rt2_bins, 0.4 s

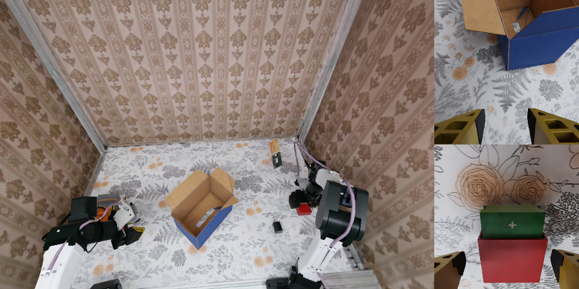R 298 -438 37, 0 0 -100, 1 -100 0, 78. L 199 227 189, 37 -60 -71, -85 -53 0, 40. Camera -89 -35 896, 67 -4 -74, -7 -100 -1

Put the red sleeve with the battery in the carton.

0 128 128 120 128 128 128 42 128 128 128 128 128 128 146
